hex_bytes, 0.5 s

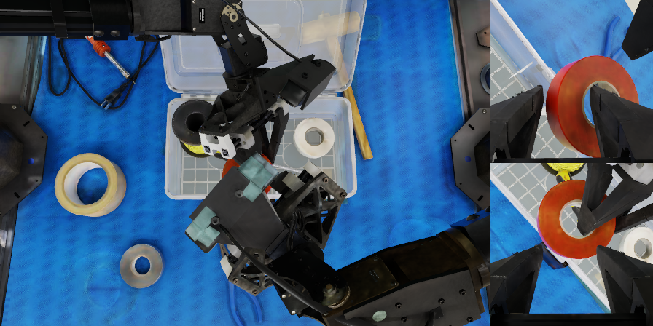R 22 471 50, -26 81 52, 65 -25 72, 40. L 26 518 109, 24 68 -69, -58 -47 -67, 29. Camera 678, 0 98 20, 100 0 0

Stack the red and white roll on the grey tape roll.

7209E1A0062A71AAD55D054994F6EF8428367A3FFF
